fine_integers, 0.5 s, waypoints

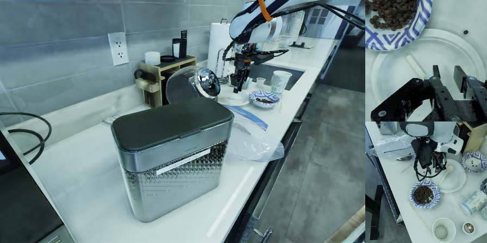R 660 -30 77, -1 -2 -100, -30 95 -1, 28. Camera 86 570 405, 74 -39 -55, -46 -89 2
66019,-3045,7690,4718,-30910,264,2801

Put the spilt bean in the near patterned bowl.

59048,-253,6997,-2847,-31301,60,2697
